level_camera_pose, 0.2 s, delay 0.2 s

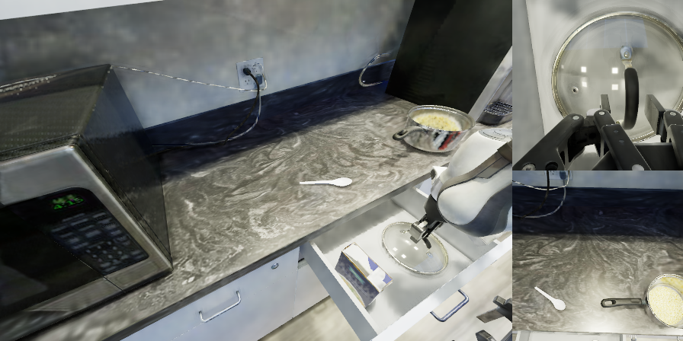R 426 577 320, 0 100 1, -91 0 -41, 40. Camera 464, -6 66 75, 100 9 0
R607644330500600501409500459040

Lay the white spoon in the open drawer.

R607643329
